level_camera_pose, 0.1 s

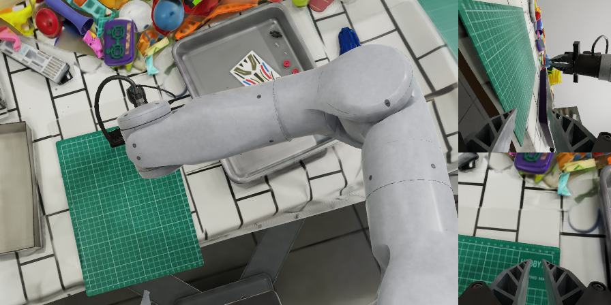R -149 1038 305, -15 91 38, 93 0 37, 11. L -138 1057 -10, 4 16 99, 18 -97 16, 32. Camera 1105, 0 97 23, 100 0 0
R463760326485591538593500537011 L465764248504516599518403516032

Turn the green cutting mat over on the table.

R472759327483590539591500541018 L466767248504514599514402513031
